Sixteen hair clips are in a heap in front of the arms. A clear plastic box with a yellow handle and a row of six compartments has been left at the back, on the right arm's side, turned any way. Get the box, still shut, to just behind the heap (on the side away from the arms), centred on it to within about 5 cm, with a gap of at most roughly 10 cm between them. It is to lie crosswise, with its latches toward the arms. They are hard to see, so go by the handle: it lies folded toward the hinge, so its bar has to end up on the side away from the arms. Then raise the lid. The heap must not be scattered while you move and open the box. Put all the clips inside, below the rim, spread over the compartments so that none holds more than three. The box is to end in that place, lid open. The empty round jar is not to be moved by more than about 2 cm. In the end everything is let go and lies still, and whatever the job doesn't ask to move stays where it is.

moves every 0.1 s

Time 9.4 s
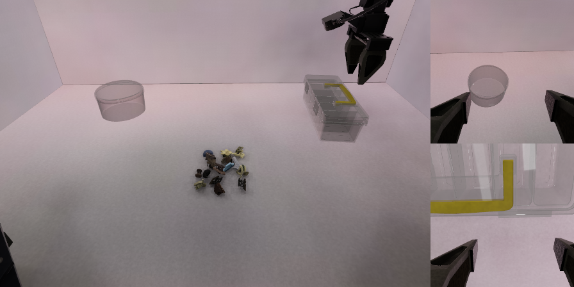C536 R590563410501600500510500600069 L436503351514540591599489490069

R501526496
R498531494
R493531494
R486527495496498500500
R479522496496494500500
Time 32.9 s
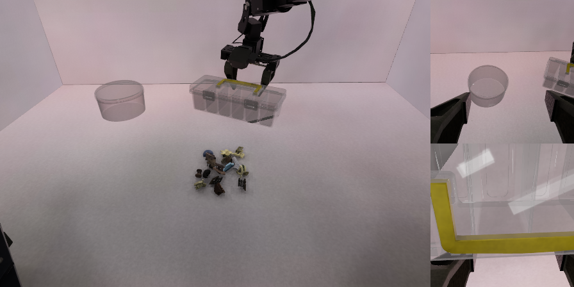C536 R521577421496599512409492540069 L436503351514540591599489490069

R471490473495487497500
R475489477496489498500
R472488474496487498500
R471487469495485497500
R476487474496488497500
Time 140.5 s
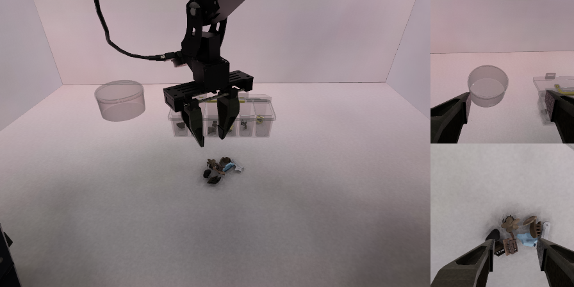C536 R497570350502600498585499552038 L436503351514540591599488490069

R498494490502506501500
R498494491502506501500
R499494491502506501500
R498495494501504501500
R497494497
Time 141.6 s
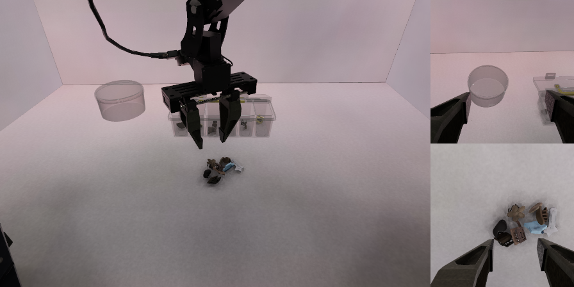C536 R496569346502600499590499545038 L436503351514540591599488490069

R499498500
hold
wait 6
R498505503501493500500
R496510506500485500500
R493515507500479500500
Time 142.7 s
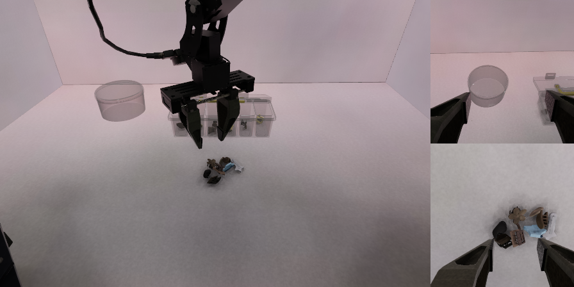C536 R496569347501600501584499555038 L436503351514540591599488490069

R493518508499479500500
R494520508499479500500
R494520509500479500500
R496525508500485500500
R497530507499492500500
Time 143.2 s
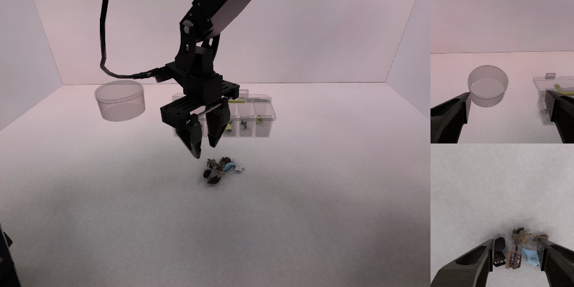C536 R494576349501600501564499577038 L436503351514540591599488490069

R499531506499497500500
R500529506
R503523502
R506518501
R509514498
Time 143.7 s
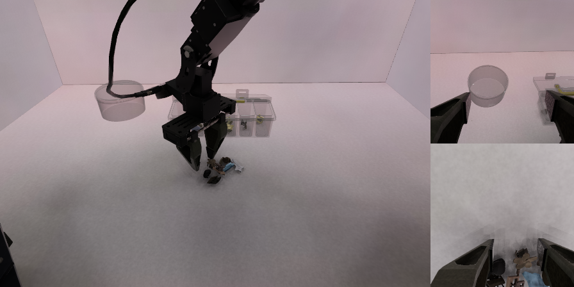C536 R493583350500600501562499578038 L436503351514540591599488490069

R513513494
R511511496
R508508499
R505505501499500499494
R505505501499500499494
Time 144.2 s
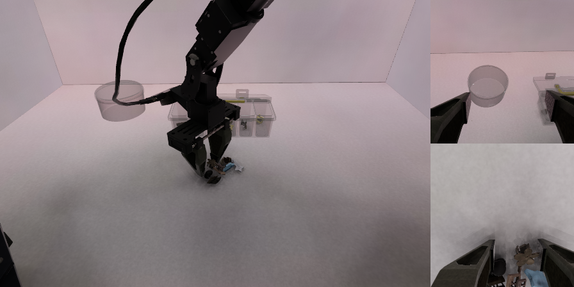C536 R495585348500600501562499578035 L436503351514540591599488490069

R504504502500500499488
R504504502500500499488
R504504501499500499488
R503504500499500499488
R503504499499500499489
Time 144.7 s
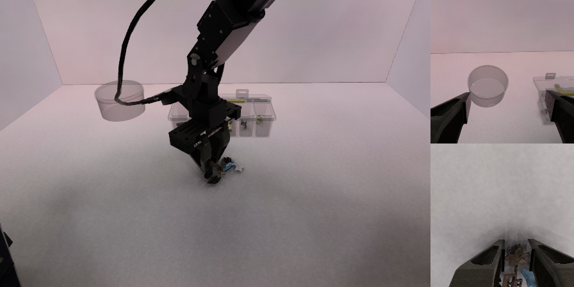C536 R496586349501600501562499578018 L436503351514540591599488490069

R502504499499500499490
R502503499499500500494
R501503499500500500494
R502487499499500499494
R502470499500500499504
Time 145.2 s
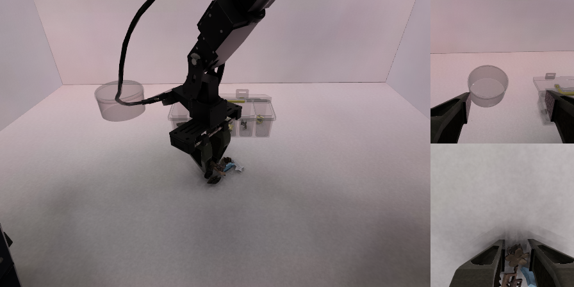C536 R496585348502600499562499578018 L436503351514540591599488490069

R500455501
R496443503
R496458503502500503500
R495475503502500503500
R495487503
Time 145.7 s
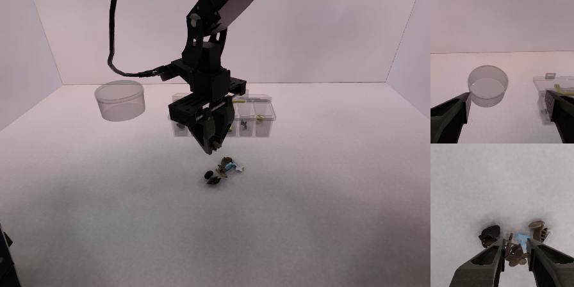C536 R498573348503600499562499578018 L436503351514540591599488490069

R494488503
R494488504
R495489504
R495490503
R497494502
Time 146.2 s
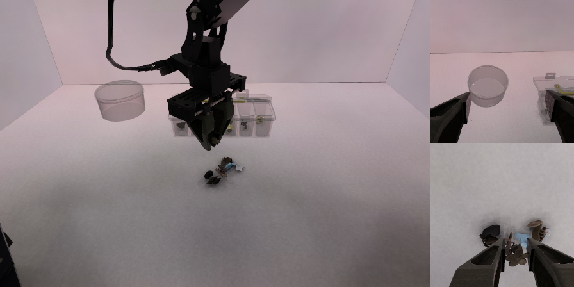C536 R497571348502600500563499578018 L436503351514540591599488490069

R497496501
R498498501
hold
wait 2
R493499513500493500500
R485498527500485500500
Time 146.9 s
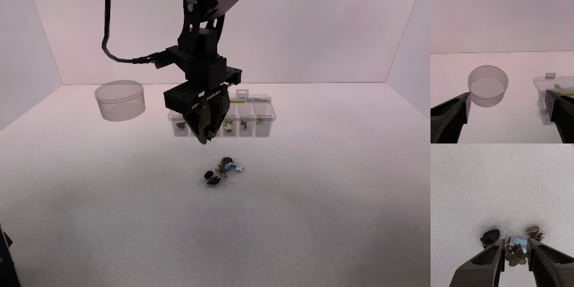C536 R494568351500600502557499582018 L436503351514540591599488490069

R489503522499488499500
R493507525498488498500
R489508529499484498500
R492509522498488498500
R491508524499487498500
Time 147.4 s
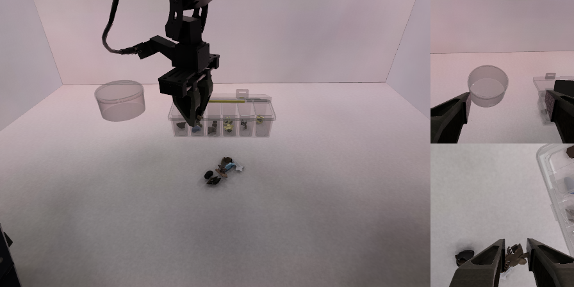C536 R489566363500600502537498593018 L436503351514540591599488490069

R488507529499484498500
R491507523499488498500
R491508524498488498500
R488507529498484498500
R492508523498488498500
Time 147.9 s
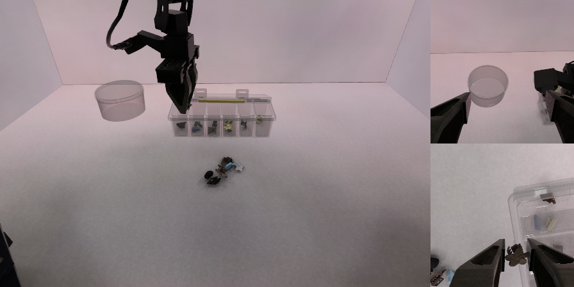C536 R483566375500600502514498599018 L436503351514540591599488490069

R492508520499489499500
R491509522499487499500
R494521515499491499500
R498530508498497498500
R501536502
